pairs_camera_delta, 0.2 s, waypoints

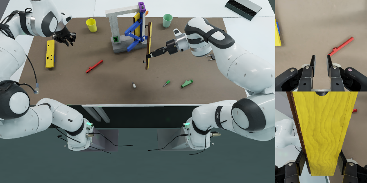R 63 -205 918, -90 28 32, 22 -34 91, 57. L -425 -299 1003, -1 31 95, 100 -8 4, 25. Camera 1034, 0 -40 -92

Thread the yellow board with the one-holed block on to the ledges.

R: position x=-19 y=-6 z=-5 rotation rx=+2.3 ry=-3.6 rz=+3.9 grip=-39 | L: position x=+0 y=+0 z=+0 rotation rx=+0.0 ry=-0.1 rz=+0.0 grip=+1
